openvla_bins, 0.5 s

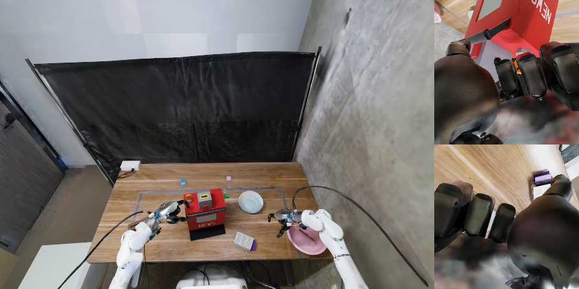R 325 463 1153, -29 84 46, 24 53 -82, 85, tips -8 -110 247, -8 -211 247, 13 -140 144, 30 -147 140, 45 -146 122. L -153 352 1076, 72 40 57, -14 -71 68, 44, tips -43 132 240, -44 186 241, -17 145 148, 0 151 137, 18 158 128. Camera 1340, 1 -71 -71

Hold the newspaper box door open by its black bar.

128 128 128 128 128 128 234 128 128 128 128 128 128 128 128 128 128 128 128 128 128 128 140 135 137 128 129 128 116 128 128 128 128 128 128 128 128 128 128 128 128 128 128 128
